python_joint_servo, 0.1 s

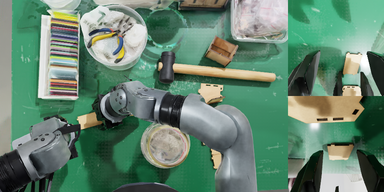R joints -124 -20 102 13 -97 -25 -32, 232 124 17, -14 50 -85, -97 -24 2, 42. L joints -157 78 -126 -38 95 -77 31, 185 186 54, 3 9 -100, 94 33 6, 63. Camera 162 12 742, 16 0 -99, -2 -100 0
right.servo_j([-2.156, -0.356, 1.783, 0.234, -1.695, -0.436, -0.555])
right.gripper.move(0.042)
left.servo_j([-2.737, 1.356, -2.192, -0.669, 1.662, -1.338, 0.540])
left.gripper.move(0.063)

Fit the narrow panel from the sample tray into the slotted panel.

right.servo_j([-2.174, -0.346, 1.847, 0.227, -1.652, -0.386, -0.535])
right.gripper.move(0.043)
left.gripper.move(0.064)
